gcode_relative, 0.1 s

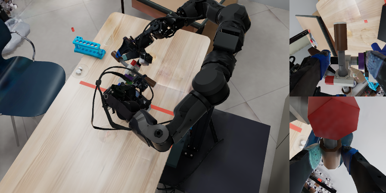R 390 4 279, 64 54 -54, 34 43 84, 25. L 248 115 284, -19 -74 -65, 45 52 -72, 46. Camera -20 739 1240, 21 -52 -83, -93 -38 0

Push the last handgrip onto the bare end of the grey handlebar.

T1 G91 G1 X-1.7 Y2.1 Z1.3 A-0.7 B-1.4 C1.4 S0.0
T2 G91 G1 X-6.7 Y11.2 Z2.6 A-0.5 B-1.8 C1.8 S46.2
